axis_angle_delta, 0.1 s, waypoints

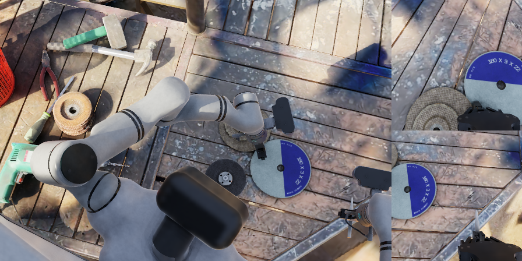R 370 -299 63, 14 6 -99, 42 -91 0, 9. L 411 5 16, 16 -17 -97, -72 -69 0, 0. Camera -74 -106 1360, 29 21 -93, 58 -81 0

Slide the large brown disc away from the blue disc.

right position: 0.0 0.0 -0.1; rotation: -0.16 0.63 0.76 0.4; gripper: 0.0
left position: 0.3 0.6 0.1; rotation: 0.42 -0.04 0.91 0.5
